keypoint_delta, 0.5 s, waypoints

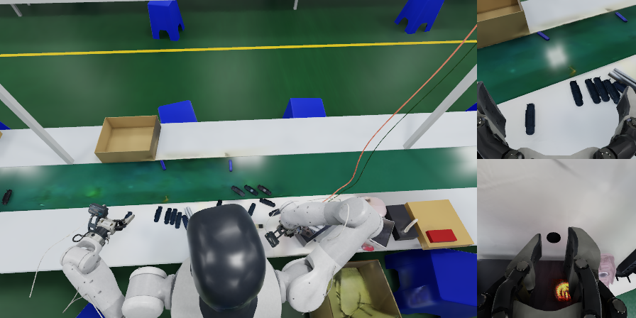R 237 1267 402, 0 100 -1, -52 1 85, 25. L -505 1033 425, 29 28 91, 95 0 -30, 126. Camera 1280, 0 83 56, 100 0 0

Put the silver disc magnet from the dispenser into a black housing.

R500501501497501504501501497
